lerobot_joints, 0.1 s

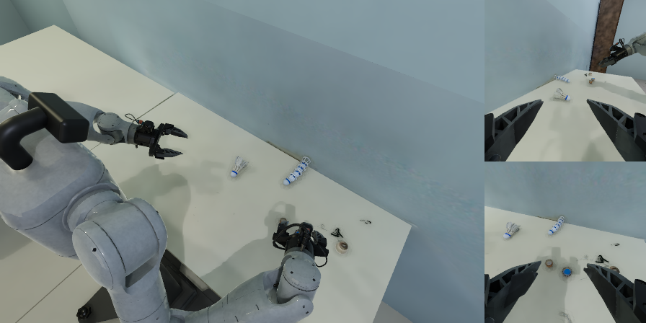R joints -111 -68 137 -114 -2 39 69, 359 -406 132, 75 30 -59, 36 -93 -2, 79. L joints 78 -7 -33 -119 -54 -22 -11, 351 106 148, 54 -81 -20, -83 -56 0, 79. Camera 1 -465 883, 47 38 -80, 64 -77 1
{"right_j1.pos": -110.8, "right_j2.pos": -68.1, "right_j3.pos": 137.3, "right_j4.pos": -113.9, "right_j5.pos": -1.8, "right_j6.pos": 38.7, "right_j7.pos": 68.8, "right_grip.pos": 100, "left_j1.pos": 77.9, "left_j2.pos": -7.5, "left_j3.pos": -33.3, "left_j4.pos": -119.3, "left_j5.pos": -53.6, "left_j6.pos": -21.9, "left_j7.pos": -10.6, "left_grip.pos": 100}

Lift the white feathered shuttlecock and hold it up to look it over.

{"right_j1.pos": -110.1, "right_j2.pos": -68.2, "right_j3.pos": 134.7, "right_j4.pos": -114.6, "right_j5.pos": -0.4, "right_j6.pos": 38.5, "right_j7.pos": 65.0, "right_grip.pos": 100, "left_j1.pos": 77.9, "left_j2.pos": -7.5, "left_j3.pos": -33.3, "left_j4.pos": -119.3, "left_j5.pos": -53.7, "left_j6.pos": -22.0, "left_j7.pos": -10.6, "left_grip.pos": 100}
